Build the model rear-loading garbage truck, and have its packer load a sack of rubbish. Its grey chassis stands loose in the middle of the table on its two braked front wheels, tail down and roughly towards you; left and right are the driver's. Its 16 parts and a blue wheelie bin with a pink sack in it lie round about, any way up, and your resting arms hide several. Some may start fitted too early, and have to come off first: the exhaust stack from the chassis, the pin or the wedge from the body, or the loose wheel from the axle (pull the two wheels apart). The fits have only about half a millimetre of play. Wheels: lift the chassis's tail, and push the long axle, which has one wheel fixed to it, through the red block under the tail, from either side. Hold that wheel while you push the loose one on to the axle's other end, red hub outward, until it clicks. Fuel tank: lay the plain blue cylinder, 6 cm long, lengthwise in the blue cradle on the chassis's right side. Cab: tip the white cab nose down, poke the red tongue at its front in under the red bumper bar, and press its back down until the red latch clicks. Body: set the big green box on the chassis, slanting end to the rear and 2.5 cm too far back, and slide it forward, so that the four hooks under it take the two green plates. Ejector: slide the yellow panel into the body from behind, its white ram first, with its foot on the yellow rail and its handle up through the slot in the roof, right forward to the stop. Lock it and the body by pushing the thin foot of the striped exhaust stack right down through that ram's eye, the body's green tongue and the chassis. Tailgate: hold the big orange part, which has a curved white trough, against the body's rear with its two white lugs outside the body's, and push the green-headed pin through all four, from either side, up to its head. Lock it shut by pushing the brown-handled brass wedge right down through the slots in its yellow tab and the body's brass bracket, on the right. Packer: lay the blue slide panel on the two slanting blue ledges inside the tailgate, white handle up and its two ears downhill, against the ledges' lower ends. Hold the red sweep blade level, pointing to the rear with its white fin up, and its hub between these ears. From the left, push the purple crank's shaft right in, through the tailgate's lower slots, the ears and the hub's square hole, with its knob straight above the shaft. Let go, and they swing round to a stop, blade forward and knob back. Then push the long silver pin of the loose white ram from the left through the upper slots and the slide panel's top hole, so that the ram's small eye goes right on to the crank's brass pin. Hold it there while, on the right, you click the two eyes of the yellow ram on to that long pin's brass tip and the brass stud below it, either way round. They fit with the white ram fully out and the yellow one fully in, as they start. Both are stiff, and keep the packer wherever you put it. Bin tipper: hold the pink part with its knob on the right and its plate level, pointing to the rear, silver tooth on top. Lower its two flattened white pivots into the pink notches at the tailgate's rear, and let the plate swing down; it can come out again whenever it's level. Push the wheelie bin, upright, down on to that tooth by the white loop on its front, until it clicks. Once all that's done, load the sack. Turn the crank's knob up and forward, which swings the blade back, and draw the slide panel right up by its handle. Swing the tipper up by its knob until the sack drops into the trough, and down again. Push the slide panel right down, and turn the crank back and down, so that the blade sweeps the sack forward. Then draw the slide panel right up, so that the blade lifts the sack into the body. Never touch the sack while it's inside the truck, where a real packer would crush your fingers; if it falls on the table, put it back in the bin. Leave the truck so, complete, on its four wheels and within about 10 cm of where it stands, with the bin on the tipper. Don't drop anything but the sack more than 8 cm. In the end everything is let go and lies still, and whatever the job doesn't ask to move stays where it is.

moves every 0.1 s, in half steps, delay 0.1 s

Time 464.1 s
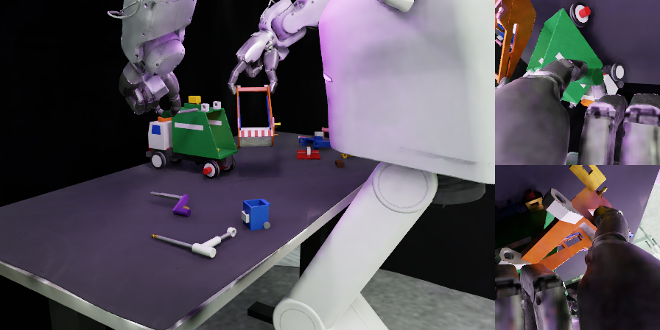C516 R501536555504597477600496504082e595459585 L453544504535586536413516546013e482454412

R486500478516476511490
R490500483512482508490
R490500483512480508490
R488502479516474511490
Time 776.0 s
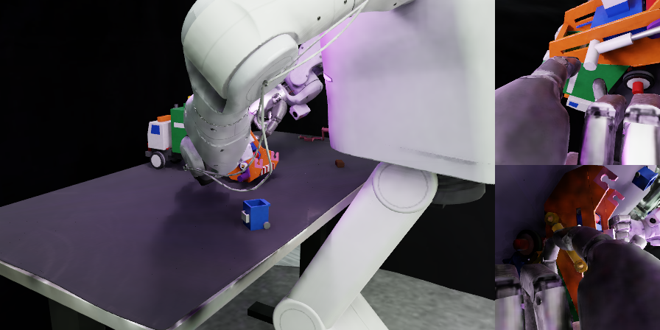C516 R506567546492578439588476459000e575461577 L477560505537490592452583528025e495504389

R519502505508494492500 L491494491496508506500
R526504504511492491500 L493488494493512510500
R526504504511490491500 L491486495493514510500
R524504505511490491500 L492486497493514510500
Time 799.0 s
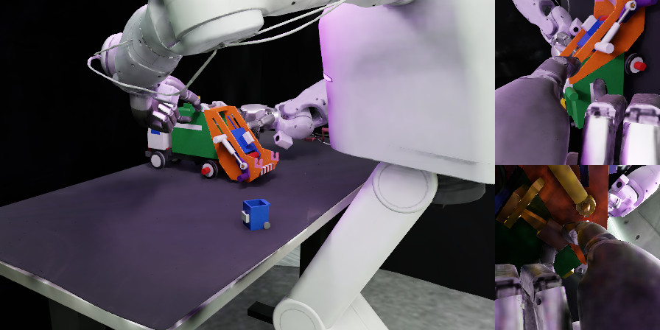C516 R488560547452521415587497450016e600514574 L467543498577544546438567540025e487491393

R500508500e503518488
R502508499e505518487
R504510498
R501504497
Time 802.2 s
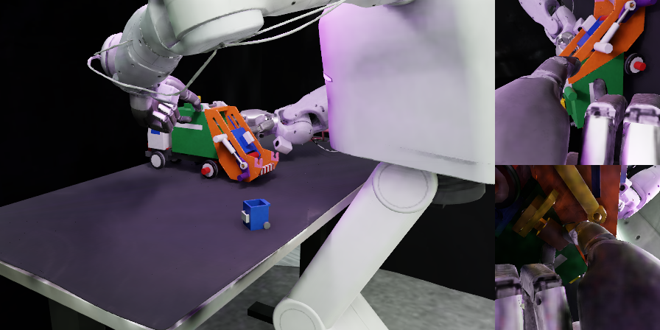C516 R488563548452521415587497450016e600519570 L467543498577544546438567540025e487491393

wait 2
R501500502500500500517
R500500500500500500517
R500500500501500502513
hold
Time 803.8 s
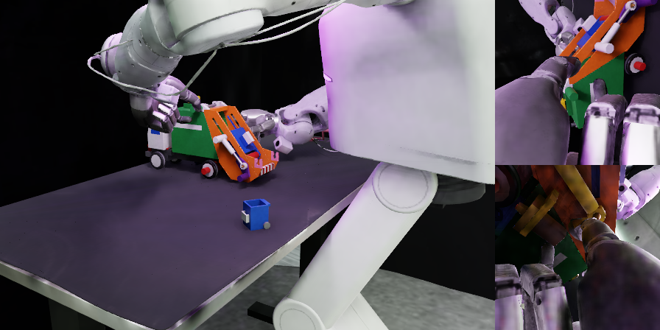C516 R489563549452521415587498450028e601519570 L467543498577544546438567540025e487491393

R507496512
R507496510
R505498511
R504498509e508510494
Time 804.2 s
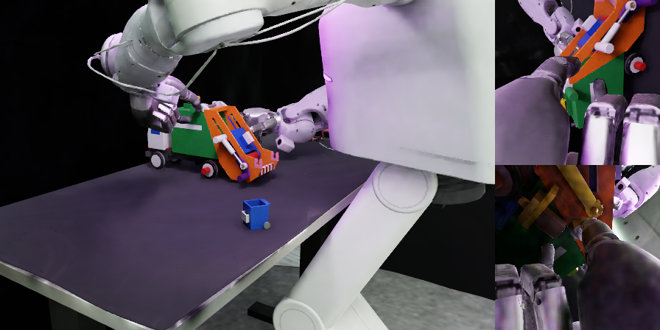C516 R490563551452521415587498450028e602518571 L467543498577544546438567540025e487491393

R504498509e509510491
R507500506
R505498507
R505498507
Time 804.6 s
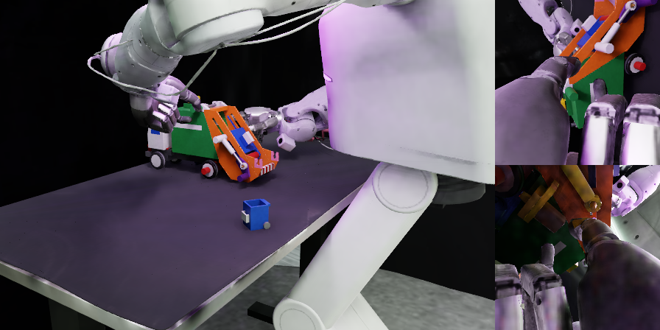C516 R491562553452521415587498450028e603519570 L467543498577544546438567540025e487491393

R502498505
R502498505
R505498507
R505498507e506508493
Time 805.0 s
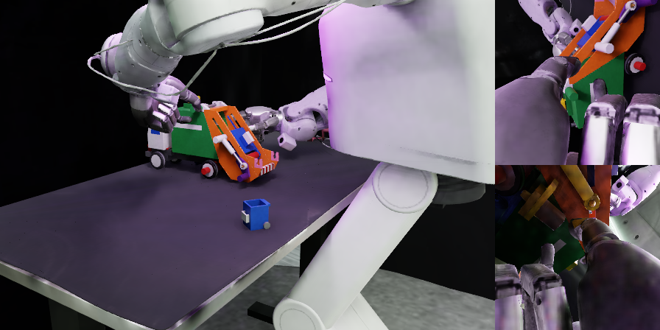C516 R492562554452521415587498450028e604519570 L467543498577544546438567540025e487491393

R503498507e507510490
R504502505
R504500505
R504498505
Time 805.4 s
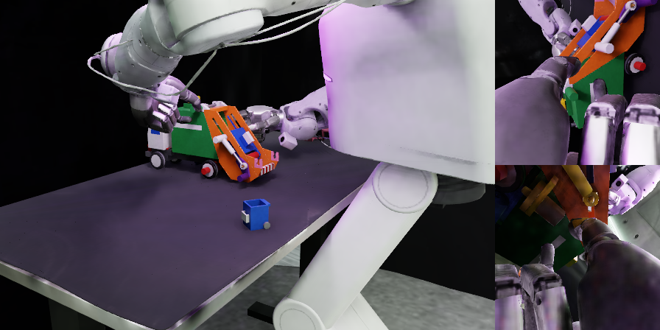C516 R493562555451521415586498450028e605520570 L467543498577544546438567540025e487491393

R502498504
hold
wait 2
R509500509497502497507
R518500516496506495507
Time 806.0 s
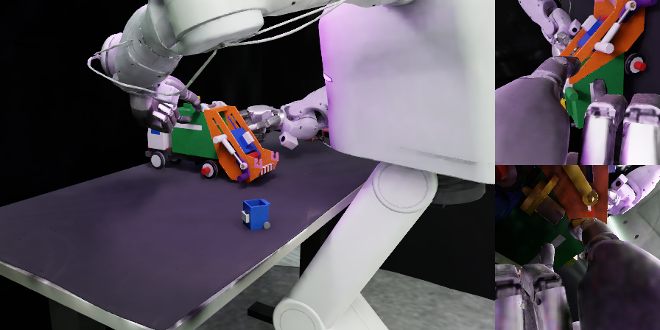C516 R493561556451521415586497450031e606519570 L467543498577544546438567540025e487491393

R522504521498506495500
R520504522498506495500
R520502520498508495500
R521502519498508495500
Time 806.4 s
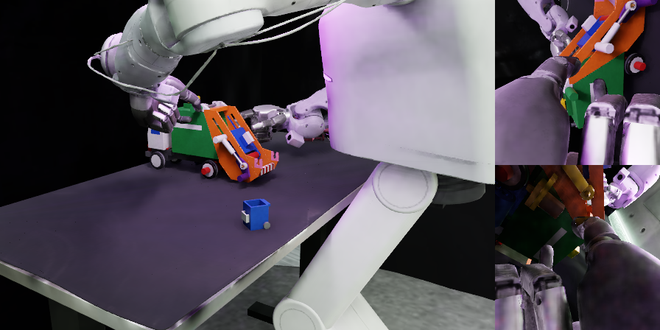C516 R498562560448521417583492445034e611518571 L467543498577544546438567540025e487491393

R522502521496506495500
R519502518496506495500e523502497
R518502516498506495500e524504496
R521504517498506495500
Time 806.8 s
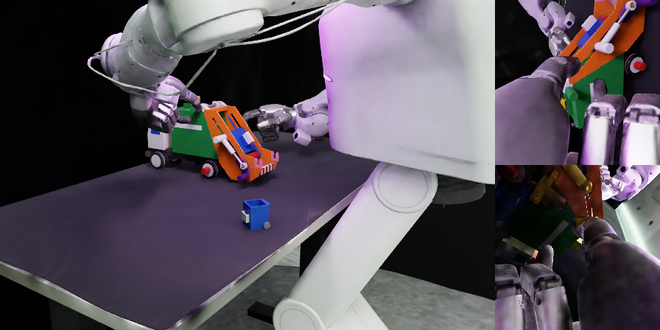C516 R502562564445520419580488442034e616517572 L467543498577544546438567540026e487491393

R521502519498506495500
R521502519498506495500
R522502521498506495500
R520502522496508495500
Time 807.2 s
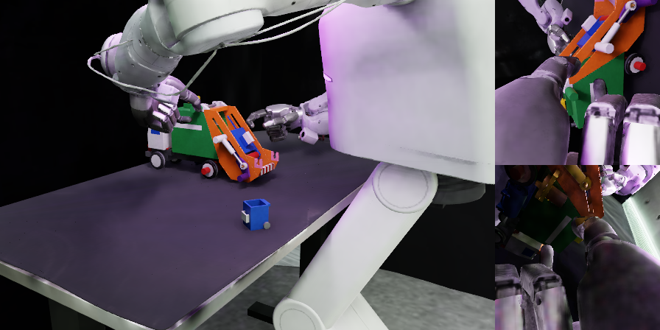C516 R506562568442521421577484439034e620516572 L467543498577544546438567540026e487491393

R520504520496508495500
R518504516498506495500
R519502518498506495500
R520500520498506495500
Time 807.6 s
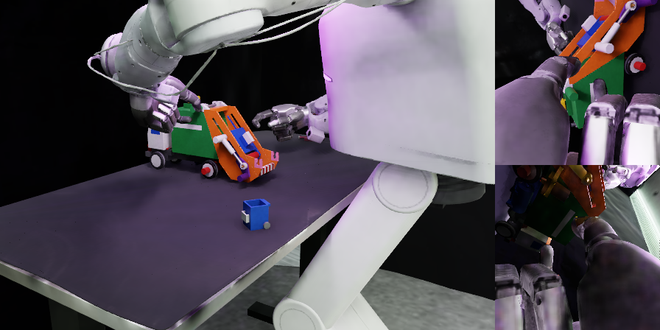C516 R510562572439521424574479435034e624514573 L467543498577544546438567540026e487491393

R522502521498506495500e522498495
R522502521498508495500e524500494
R523506516498506495500
R520502520496506495500
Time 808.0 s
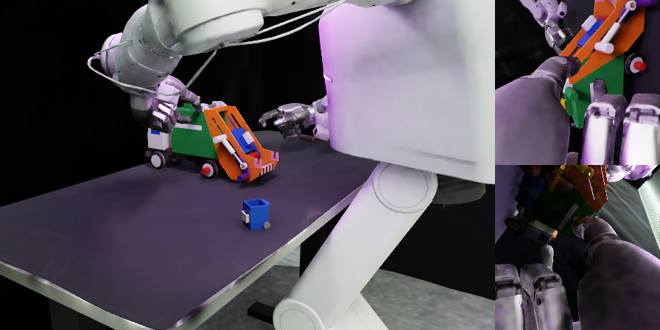C516 R515563576436522426569475432034e628513572 L467543498577544546438567540026e487491393

R520502520496508495500
R518502516498506495500
R519502518498506495500
R520502520498506495500
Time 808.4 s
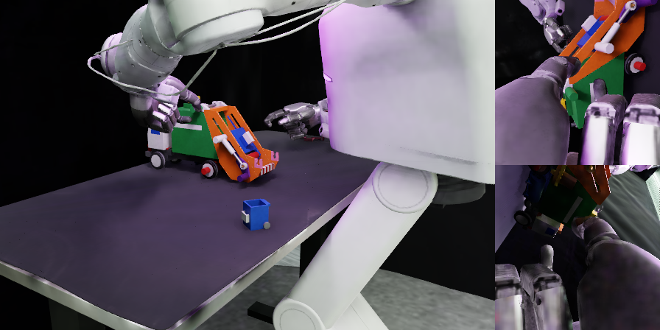C516 R519563580433522429565471430034e632510573 L467543498577544546438567540026e487491393

R521502519498506495500
R521502519496506495500
R521502519498508495500
R521502519498508495500
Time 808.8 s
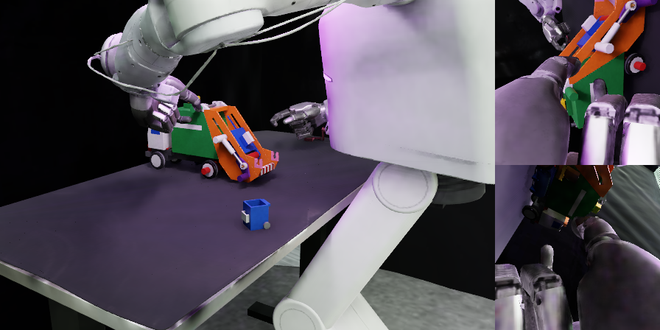C516 R523563584431523432561467428034e635507574 L467543498577544546438567540026e487491393

R520502522498506495500
R519502518498506495500
R518502516496506495500
R519502518496506495500
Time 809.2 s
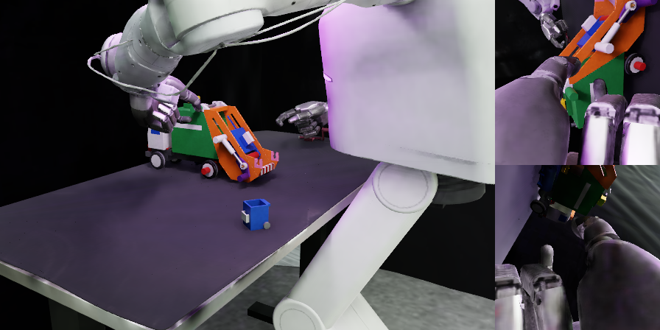C516 R527563588428524434556463426034e637504574 L467543498577544546438567540026e487491393

R521502519498506495500
R521502519498506495500
R520502522498508495500
R521502519498508495500
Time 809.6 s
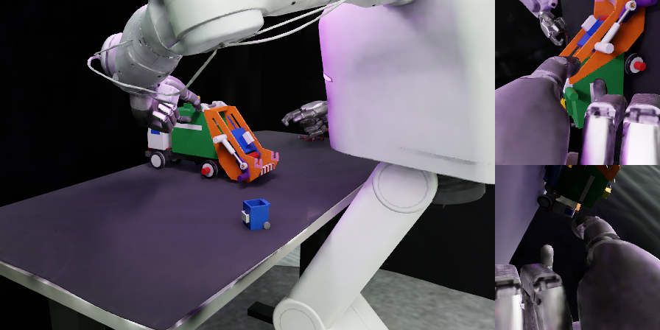C516 R531564592426525437551460424034e640501574 L467543498577544546438567540026e487491393

R521502519498506495500e514492496
R519502518498506495500e512494497
R520504515496506495500
R519502518496506495500
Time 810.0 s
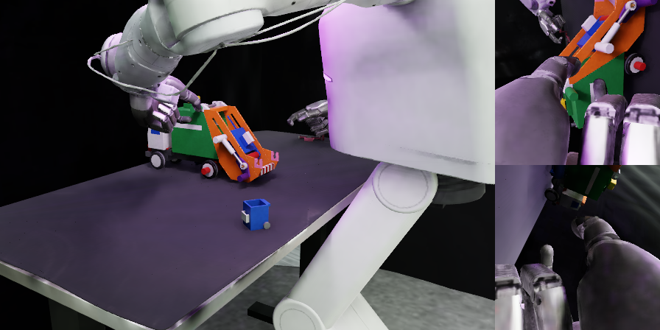C516 R536564596424526440546456423034e642499574 L467543498577544546438567540026e487491393

R520502520498506495500
R521502519498506495500
R521502519498506495500
R521502519497506493500
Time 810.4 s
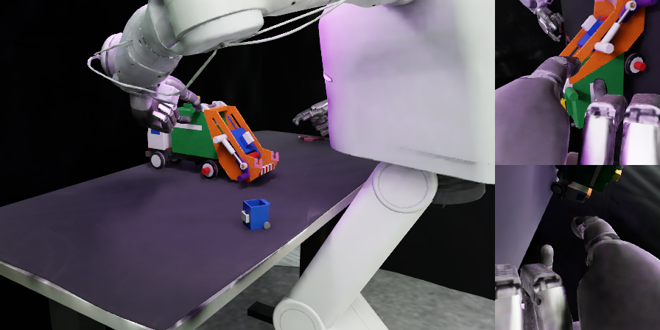C516 R540564600423528443541453422034e643496575 L467543498577544546438567540026e487491393

R521500519495508493500
R518500516496506495500
R519502518498506496500
R520502520498506495500
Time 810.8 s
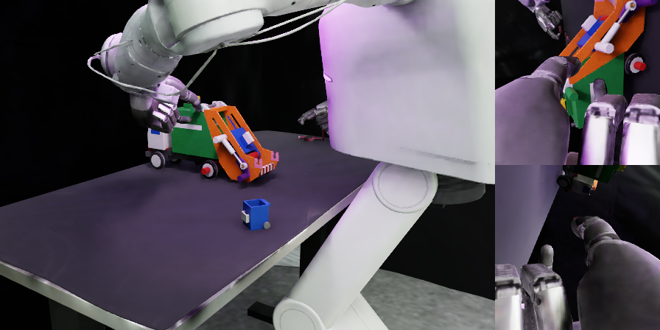C516 R544564603421529446535449421034e645492575 L467543498577544546438567540026e487491393

R520502520498506495500
R521502519498506495500
R521502519498506495500
R521502519498506495500
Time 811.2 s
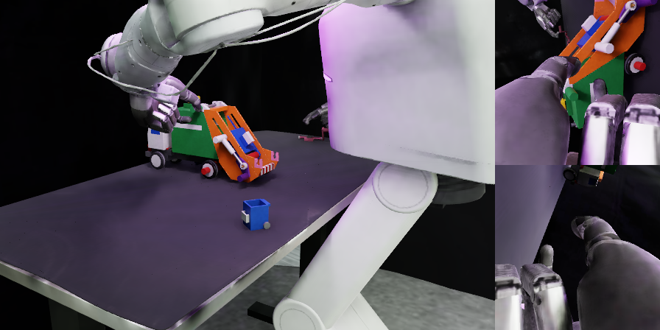C516 R548565607420531449529447421034e645490576 L467543498577544546438567540026e487491393

R521502519496508495500
R518502516496506495500
R518502516498506495500
R520502520498506495500
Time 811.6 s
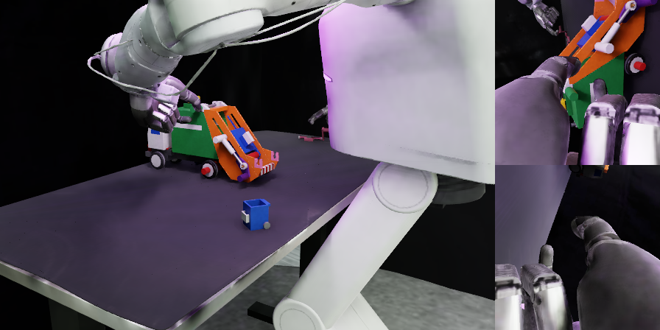C516 R552565611418532452524444421034e646487576 L467543498577544546438567540026e487491393

R522502521498506495500
R521502519496506495500
R521502519496506495500
R521502519497508493500
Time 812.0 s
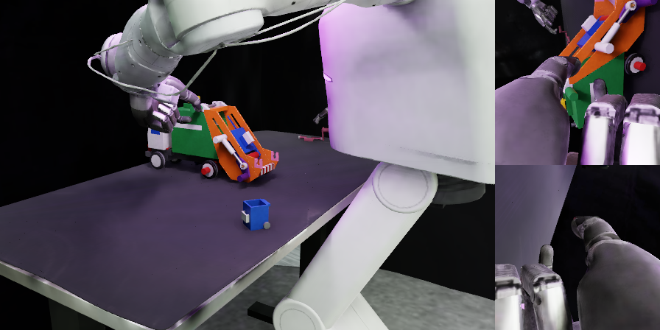C516 R557565615417534455518441421034e646484577 L467543498577544546438567540026e487491393

R521502519497508493500
R518502516498506495500
R518502516498504495500
R521502517496506495500
